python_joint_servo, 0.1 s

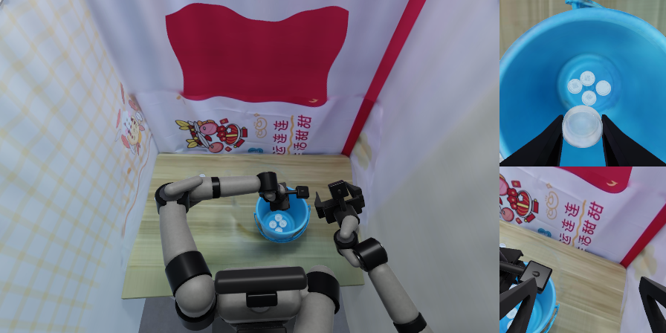R joints -153 120 -125 -142 78 40 11, 281 -246 429, 93 6 -35, 17 -94 29, 89. L joints -78 16 -76 -107 55 61 -19, 343 -125 204, 4 -31 -95, -100 3 -5, 33. Camera -106 23 1179, 54 -2 -84, -5 -100 -1
right.servo_j([-2.665, 2.092, -2.188, -2.479, 1.365, 0.698, 0.197])
right.gripper.move(0.089)
left.servo_j([-1.366, 0.288, -1.332, -1.869, 0.966, 1.065, -0.324])
left.gripper.move(0.033)

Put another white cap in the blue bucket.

left.servo_j([-1.304, 0.255, -1.378, -1.819, 0.915, 1.007, -0.336])
left.gripper.move(0.020)
